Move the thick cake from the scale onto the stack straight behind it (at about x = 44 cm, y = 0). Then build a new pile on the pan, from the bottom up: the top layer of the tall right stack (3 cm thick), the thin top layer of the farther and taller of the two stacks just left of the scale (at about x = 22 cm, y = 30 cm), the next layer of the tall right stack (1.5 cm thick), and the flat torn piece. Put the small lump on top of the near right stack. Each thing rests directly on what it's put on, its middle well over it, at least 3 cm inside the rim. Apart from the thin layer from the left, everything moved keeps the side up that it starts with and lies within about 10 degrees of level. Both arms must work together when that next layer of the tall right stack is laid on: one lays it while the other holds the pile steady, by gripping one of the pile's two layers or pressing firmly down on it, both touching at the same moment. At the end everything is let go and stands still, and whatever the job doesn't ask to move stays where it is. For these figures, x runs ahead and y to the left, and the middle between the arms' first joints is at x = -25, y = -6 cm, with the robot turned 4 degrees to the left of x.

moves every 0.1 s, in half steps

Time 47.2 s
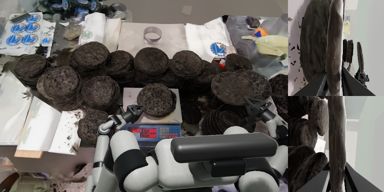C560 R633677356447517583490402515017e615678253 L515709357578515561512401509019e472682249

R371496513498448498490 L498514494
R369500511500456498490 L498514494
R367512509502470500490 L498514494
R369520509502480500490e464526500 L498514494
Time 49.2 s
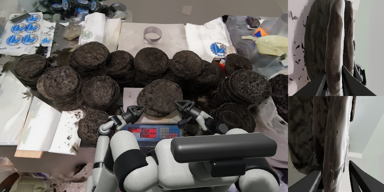C560 R556705361425525561481403516034e581690254 L515710357577517561513401510020e472682249

R488500503496498496500
R490494503
R492490503e506500502
R492494501
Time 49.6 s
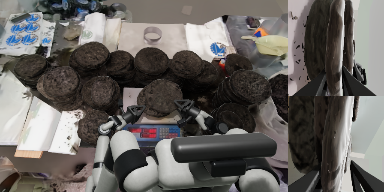C560 R555705362425527561480404517036e582690254 L515710357577517561514401510020e472682249

R492494499
R492494499
R492496501
R496496502
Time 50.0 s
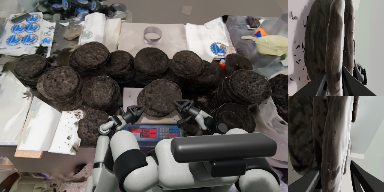C560 R554705362425526561480404517036e583690254 L515710357577517561514401510020e472682249

hold
hold
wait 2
R517500487500500498500
R534500474498502496500
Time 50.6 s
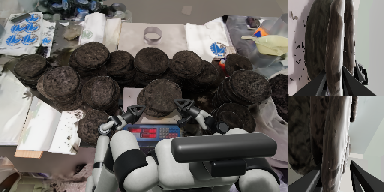C560 R556703361425526561480403516036e584689253 L515710357577517561514401510020e472682249

R549490463494502494500
R547486457491500491500
R551460481493480484500 L496496498496502506517
R554444504494462476500 L496492496491502509517
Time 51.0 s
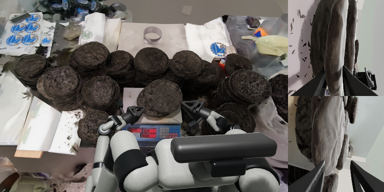C560 R565695356422532554473405517037e597685252 L515713355577524559519403515028e471682249

R566452534496452470500 L500482500496500504514
R567466545494448470500 L505466510507498492500e478488501
R573496553473474484511 L492464501509498489500e470482492
R574506563456504497511 L477466488509500491500
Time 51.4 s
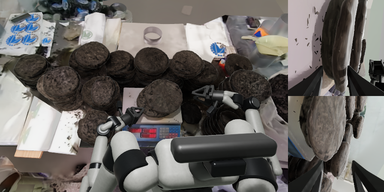C560 R578687366415544530459410518044e628671273 L512714353575529559524404518036e467679247

R565530554450528505514 L467462480509500489500
R553536546451536507508 L466460476509500487500
R540536535453540511511 L475428480513500481500
R540546531451540511508 L483400487518500477500e488482473
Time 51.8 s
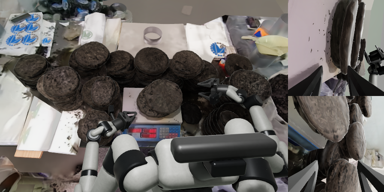C560 R587691376420548536476420554058e636664276 L503711346575528559522404517036e465676241

R536548526455542513511 L494390496520502475500e493488480
R532546526457542513507 L496402496518502477500
R527548520457544511508 L504426502515500481500
R523544522459544511505 L509450509511500485500
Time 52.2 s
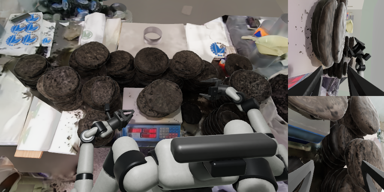C560 R593699383428553545504439579069e635665273 L500702344577521560517402513036e464674238

R519546517461546511506 L511458511511500487500
R519550515461548511500 L511458511511500487500e518514505
R513550511465548510505 L511458511511500487500e520516505
R513552513467550510500 L509456515511498487500
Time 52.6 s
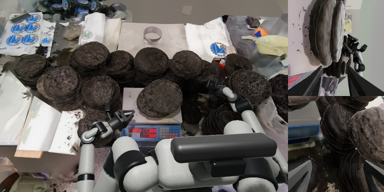C560 R597707388441560554537461584075e632669272 L501701344578519560514402512036e466675237

R507556509467552508500 L505468510509500491500
R505556508470552506500 L503478508506500494500
R505548512472552504500 L502488504
R509544515472552502500 L502494500
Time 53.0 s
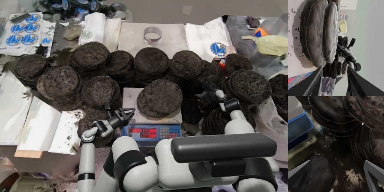C560 R598719389459571557569482570076e625674274 L501698345578515561511401509036e466675238

R507546515474552502500 L502496500
R505546514474554504500
R507556513472554504500
R505560512470554504500 Le510508503
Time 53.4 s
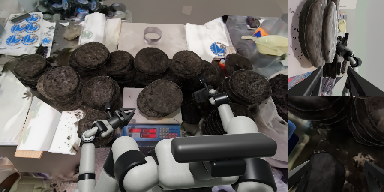C560 R600729392479582554591495542076e613680283 L502697345578514561511401509036e466676238

R503566512472554504500 Le510508503
R499568514474554504500
R493582510472554504500
R495590510472556502500
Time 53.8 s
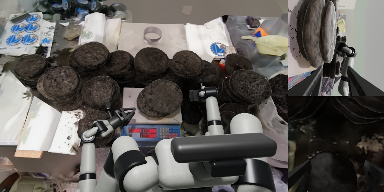C560 R601744394498591542600500504076e594683296 L502697345578513561510401508036e467676238

R489578509476548502500
R481566509482538503500
R483532511492518501500
R488508505
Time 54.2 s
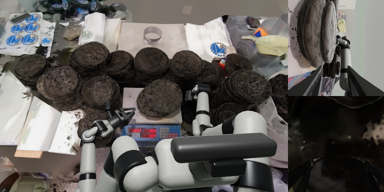C560 R600754395505595531598501482076e580678308 L502697345578514561510401509036e467676238

hold
R502506494
R500508494
R500508494
R500506494
